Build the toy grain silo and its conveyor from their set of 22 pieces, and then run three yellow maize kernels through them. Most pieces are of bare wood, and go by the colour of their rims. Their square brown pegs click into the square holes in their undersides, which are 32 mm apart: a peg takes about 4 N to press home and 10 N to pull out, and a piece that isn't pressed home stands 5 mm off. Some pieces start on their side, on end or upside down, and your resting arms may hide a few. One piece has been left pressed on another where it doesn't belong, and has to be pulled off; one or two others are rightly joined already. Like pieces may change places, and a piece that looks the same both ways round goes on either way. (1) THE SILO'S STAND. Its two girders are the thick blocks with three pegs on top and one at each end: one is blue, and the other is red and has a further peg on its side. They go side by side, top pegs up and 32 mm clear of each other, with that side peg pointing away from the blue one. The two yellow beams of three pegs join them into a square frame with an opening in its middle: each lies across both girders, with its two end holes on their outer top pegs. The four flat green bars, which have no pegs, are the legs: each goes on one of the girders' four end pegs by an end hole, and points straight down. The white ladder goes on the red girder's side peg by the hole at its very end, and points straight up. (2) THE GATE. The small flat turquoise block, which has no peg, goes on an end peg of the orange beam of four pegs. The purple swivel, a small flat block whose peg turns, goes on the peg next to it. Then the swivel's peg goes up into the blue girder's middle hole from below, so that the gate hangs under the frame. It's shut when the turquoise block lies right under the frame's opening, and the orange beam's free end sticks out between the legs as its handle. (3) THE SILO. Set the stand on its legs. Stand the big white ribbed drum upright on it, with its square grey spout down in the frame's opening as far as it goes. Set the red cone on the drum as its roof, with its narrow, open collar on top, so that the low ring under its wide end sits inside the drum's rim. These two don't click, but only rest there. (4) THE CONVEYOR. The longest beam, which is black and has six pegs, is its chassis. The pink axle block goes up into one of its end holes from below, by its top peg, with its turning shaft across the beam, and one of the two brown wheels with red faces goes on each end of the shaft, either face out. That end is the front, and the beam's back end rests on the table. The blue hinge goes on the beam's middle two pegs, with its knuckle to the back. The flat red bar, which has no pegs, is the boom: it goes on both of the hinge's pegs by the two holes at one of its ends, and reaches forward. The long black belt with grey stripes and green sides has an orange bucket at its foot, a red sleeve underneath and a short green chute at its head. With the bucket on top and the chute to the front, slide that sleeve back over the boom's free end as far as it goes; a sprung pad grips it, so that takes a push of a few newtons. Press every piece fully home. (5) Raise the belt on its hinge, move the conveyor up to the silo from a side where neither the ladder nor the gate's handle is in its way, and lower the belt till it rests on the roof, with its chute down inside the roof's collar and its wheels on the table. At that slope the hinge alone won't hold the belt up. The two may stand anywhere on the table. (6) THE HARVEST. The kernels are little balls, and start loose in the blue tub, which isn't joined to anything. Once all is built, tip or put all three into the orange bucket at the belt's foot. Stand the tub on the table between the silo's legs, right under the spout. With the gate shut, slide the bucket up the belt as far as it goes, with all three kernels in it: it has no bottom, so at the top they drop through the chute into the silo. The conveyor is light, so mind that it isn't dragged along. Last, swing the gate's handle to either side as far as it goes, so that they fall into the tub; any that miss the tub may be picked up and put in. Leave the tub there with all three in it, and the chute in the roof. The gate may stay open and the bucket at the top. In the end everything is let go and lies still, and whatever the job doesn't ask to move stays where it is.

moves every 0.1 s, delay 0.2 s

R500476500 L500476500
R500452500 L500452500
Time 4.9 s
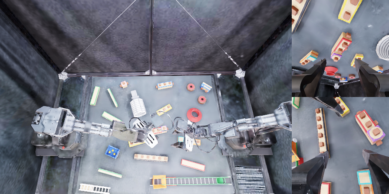C566 R530738294427568496520528594059 L503737302537590524438504579059

R501433503500501501500 L499431503
R504428506500502500500 L497421504499499497500
R515445513499505497500 L485436509498497498500
R523462521498509494500 L475454514497495500500
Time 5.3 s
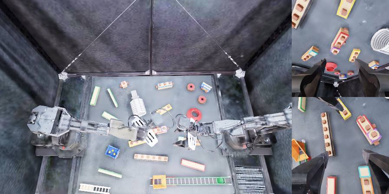C566 R532724294429570495522528593059 L502725302534591525438502579059

R527472525497511493500 L469465517496494500500
R518481518498508496500 L479476512497496499500
R519488517497508496500 L475487513498496501500
R523492519497509494500 L469493514497496502500
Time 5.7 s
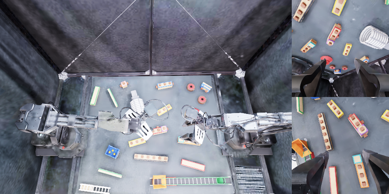C566 R540713299435576499532528590059 L494711306532592523434504575059

R528492525496511493500 L462493518497495502500
R519492519497508495500 L471494514497496501500
R520493519498508495500 L471494514497495502500
R524493519498508494500 L467496515497495503500
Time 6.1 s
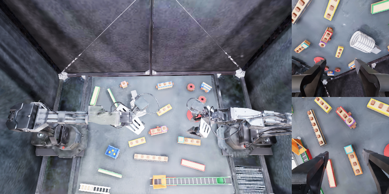C566 R549711306442581503544529585059 L484709310529593522430506571059

R529493524497510492500 L462496519497494503500
R520493519498508494500 L472497514497496502500
R521494518498508494500 L471497513497496502500
R524493519498508494500 L468498514497496503500
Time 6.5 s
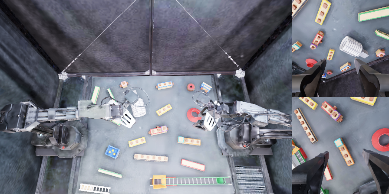C566 R558711312450586506555527579059 L473708315525595520425506566059

R529493524497510492500 L462497518496494503500
R521494519498507495500 L472497514497496502500
R521494518497507495500 L471498513497496502500
R524493520497508494500 L468499513497496503500
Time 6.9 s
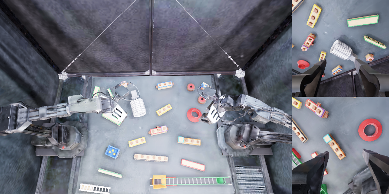C566 R567710318459591507566524572059 L462708320521596517421506561059

R529493524497511492500 L462498517496494504500
R521495518498508494500 L472499513497495503500
R521496518498507494500 L471500513497495503500
R525496520497508493500 L468500514496495503500
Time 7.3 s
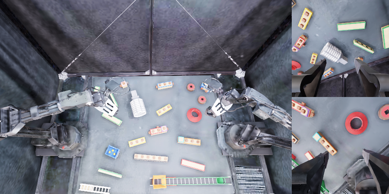C566 R576709324467594508575521563059 L451707325517597515417506556059

R531495525496510491500 L462499517496494504500
R522496519497508493500 L472499513497495503500
R522496518497507493500 L472499511497496503500
R525496520497507492500 L469500513496496504500
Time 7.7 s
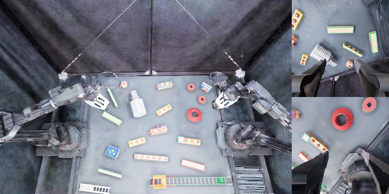C566 R585708331476597507582516554059 L440706330513598512414506550059

R532495525497511491500 L462500517495494504500
R523496519498508494500 L472500512496495503500
R523496519498507494500 L472501511496495503500
R526496521497508492500 L469500512496496504500
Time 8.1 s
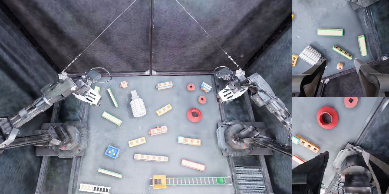C566 R594708337486599505589510545059 L428706335509599509411504545059

R531495524497510491500 L465500516495494504500
R524495519498508494500 L473500512496495503500
R513496511499504497500 L477499510497496502500
R504496506 L481499509497498502500
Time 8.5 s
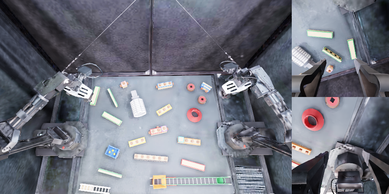C566 R602707343496600503593503536059 L417706340505600505408503539059

R501497503 L482499509497497502500
R501496503 L485498508497497501500
R501497503 L489498508
R501497503 L491498507
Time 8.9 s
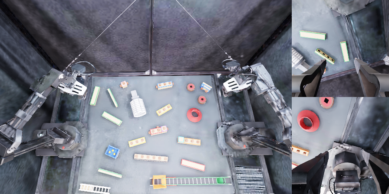C566 R604707344498600502594502533059 L410706342503600502407502536059

R501498503 L494497507499499501500
R501499502 L495497507
L494496507
L493496507499499500500
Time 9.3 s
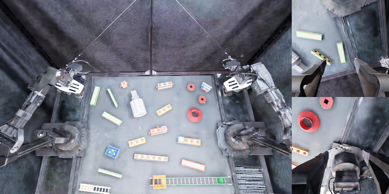C566 R604707345498600502594501533059 L406706343502600501406501534059

L495497506
L499497505
L501497504
L502497503
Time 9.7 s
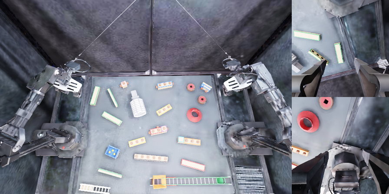C566 R604706345498600502594501533059 L404706344501600500405501532059

L501498503
L502498503
L501498503
L501498501
hold
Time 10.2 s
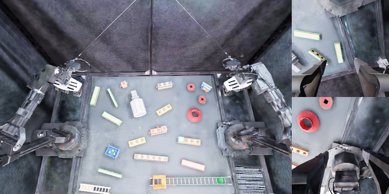C566 R604706345498600502594501533059 L404706345501600500406501533059

hold
hold
R486505494499493499500
R473509489499487498500
R470511488499486497500
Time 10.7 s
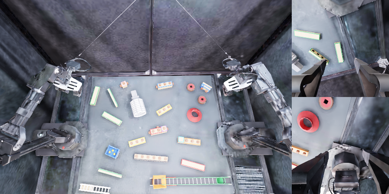C566 R604707345498600502594501534059 L404705345501600500406501533059

R470514486498486496500
R469516485497485496500
R473515486497486497500
R471515485498486497500
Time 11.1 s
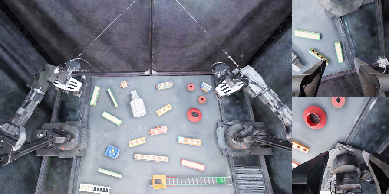C566 R594709342500600502587499549059 L404705345501600500406501533059

R470516485498486496500
R472515485498487496500
R471514485498486496500
R469513486499485497500
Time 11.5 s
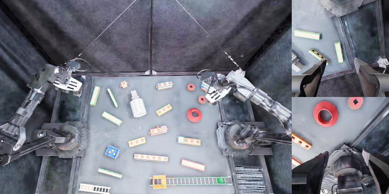C566 R585713338503600500578498562059 L404705345501600500406501533059

R472511487499486497500
R470510487499486498500
R467511487499485498500
R471510487500486498500
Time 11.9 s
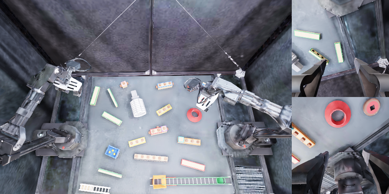C566 R575718333508600498565497576059 L404705345501600500406501533059

R469509486500485498500
R467510486499484498500
R471509488499486498500
R470509487499485498500
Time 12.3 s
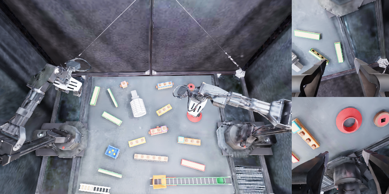C566 R563722329511599498550496586059 L404705345501600500406501533059

R467510486499484498500
R471508487499486498500
R470508486499485498500
R467509486500484498500
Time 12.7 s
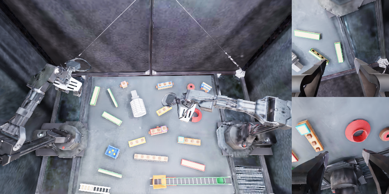C566 R554726325515599498536496593059 L404705345501600500406501533059

R471507486500486498500
R471508485499485498500
R468508485499484498500
R472506487499486498500
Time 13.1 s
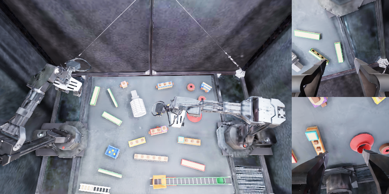C566 R542730321518598500517497598059 L404705345501600500406501533059

R472505487499486499500
R473505488499487499500
R475504487500488499500
R481501489500490499500
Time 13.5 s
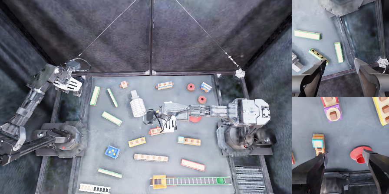C566 R531734317521598502500498600059 L404705345501600500406501533059

R486502491500492500500
R489502493500493500500
R491502494500494500500
R492501494500495501500
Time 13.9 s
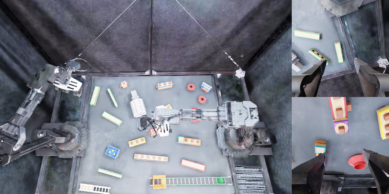C566 R525737314524597503489499599059 L404705345501600500406501533059

R493500494500496501500
R493499494500496501500
R493499494500496501500
R494499494500496501500
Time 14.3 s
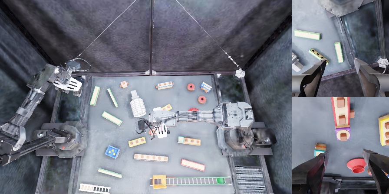C566 R522740313524597504484500599059 L404705345501600500406501533059

R495497495500497501500
R497495496
R499494497
R499493497
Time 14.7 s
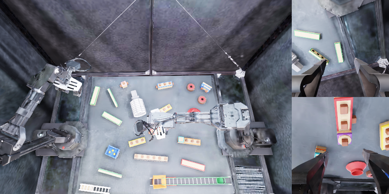C566 R521742312525597504481500598059 L404705345501600500406501533059

R499493497
R500493498
R499493498
R500494499
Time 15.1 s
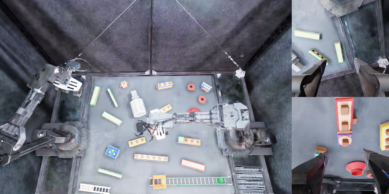C566 R520742312525597505480501598059 L404705345501600500406501533059

R500496499
hold
hold
hold
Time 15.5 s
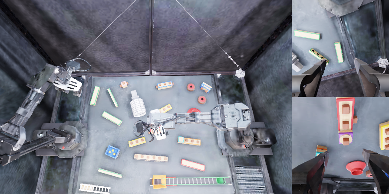C566 R520740312524597505480500598059 L404705345501600500406501533059

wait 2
R505513501
R509523502500500498500
R510523502
R509523503
R508523503
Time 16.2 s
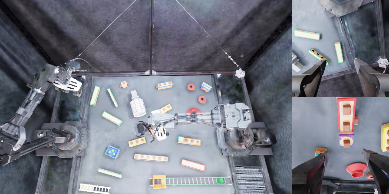C566 R521743312524597505479500598059 L404705345501600500406501533059

R508523502
R507522503
R507520503
R507519503
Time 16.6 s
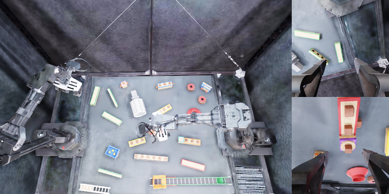C566 R523748312523597505479500598059 L404705345501600500406501533059

R507518503
R507515503500501497500
R503510503500501498500
R501506504500502499500
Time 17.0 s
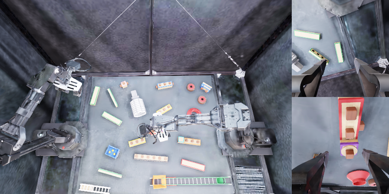C566 R524752312523597505478500598059 L404705345501600500406501533059

R501506504
R501506503
R501506504
R501506504
R501506504
R501506504
R501505503
R501503501
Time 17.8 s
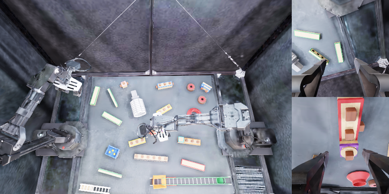C566 R524753312523597505479500598059 L404705345501600500406501533059

R500502500
hold
hold
hold
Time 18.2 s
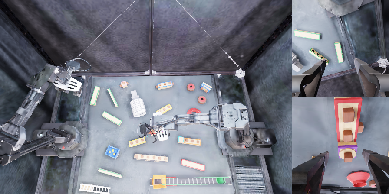C566 R524754313524597505480500598059 L404705345501600500406501533059

hold
R500500500500500500460
R500500500500500500460
R500500500500500500460
R500500500500500500470
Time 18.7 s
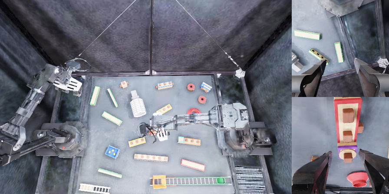C566 R524754313524597505480500598038 L404705345501600500406501533059

R500500499500499500470
R500500500500500500470
hold
hold
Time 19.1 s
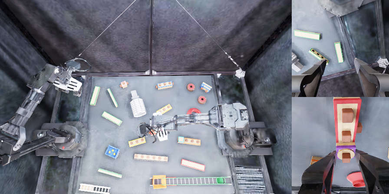C566 R524754313524597505480500598030 L404705345501600500406501533059

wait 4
R499486499499499502490 L511496492504502497500
R498472499498499503490 L522491482507504493500
R496463499498499505490 L528490477509506491500
R492462497496499510490 L530492474509507490500
R490465497494498514490 L530492474509507490500
R490469496494498514490 L528493475508506491500
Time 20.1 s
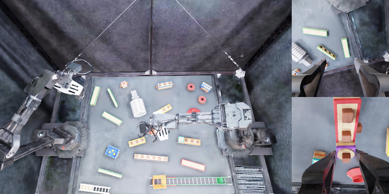C566 R523747312522598503479502598030 L411701340510599509407506537059

R491471496494499514490 L528493475508506491500
R493472494493498514490 L529493475508506491500
R493473494494498514490 L528493477508506491500
R493473495493498514490 L528494476509507491500
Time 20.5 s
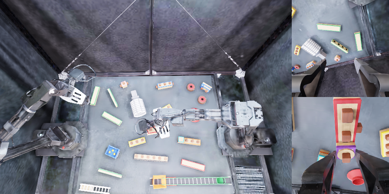C566 R519737310506600496477505597030 L422697332523595520411512545059

R492473494493498515490 L529493476510507491500
R492474495494499514490 L528493477509507492500
R492473494494499514490 L528494478510507493500
R492473493493498515490 L529493479511506492500
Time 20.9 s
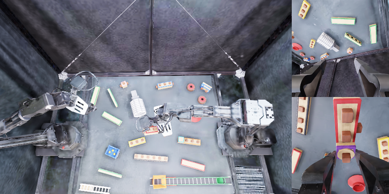C566 R516729308490599488473509596030 L432693323537589528417519553059

R493474493493498514490 L529493479511507492500
R492474495493498514490 L530493478511507492500
R492473494493498514490 L531493478511506492500
R492474493493498514490 L529494479511506493500
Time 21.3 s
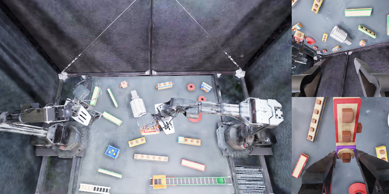C566 R513722306476595481470512595030 L441689315549581533423522560059

R492473493493499514490 L530492478512506492500
R491474493493498515490 L532489478512506490500
R491474493493498514490 L531489477512506490500
R492474494493499514490 L531487477512506490500
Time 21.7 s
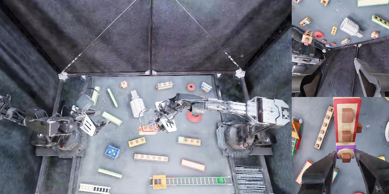C566 R509712304461587471465515593030 L452685307560570539430523568059

R492473493492499514490 L532485476512506490500
R492474494493499514490 L531486477511506490500
R491473494493499514490 L532485476511506489500
R491473493493499515490 L532484475511506488500
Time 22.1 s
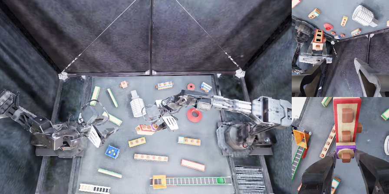C566 R506705302449579464461516591030 L461682300569559542436521574059

R492474493493498514490 L530484476511506489500
R492474494493499514490 L531488480510506490500
R492475494492499513490 L531490486508505491500
R493477495493499512490 L528493490507504493500
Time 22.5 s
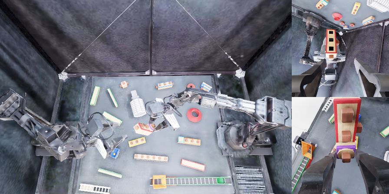C566 R502695300437565457456516588030 L473678291579544543445518582059

R495482496495499509490 L521494494505502495500
R496485497495500508490 L512495498503500496500
R496485497495500508490 L505496500
R497486497496500507490 L502496501
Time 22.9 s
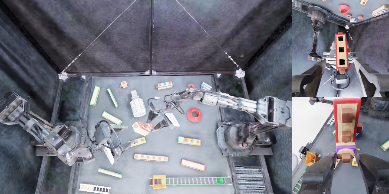C566 R500689298431553451452517586030 L482677287583536542450515585059

R497488498497500506490 L502496501
R498490497497500506490 L501497502
R498490498497500506490 L501497501
R498490498497500505490 L501498502
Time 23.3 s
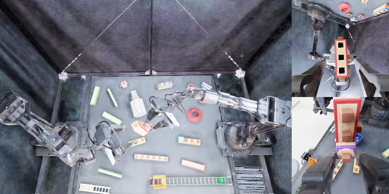C566 R498685297427546449451516585030 L482677287584535542450516585059

R498491499497500504490
R499493500498500503490
R500495500
R500497500
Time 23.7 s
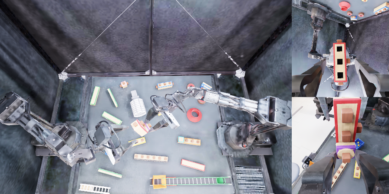C566 R497682296426542448449516585030 L482676287584534543450516585059

R501498500
R500498500
R500498500
R500498501
hold
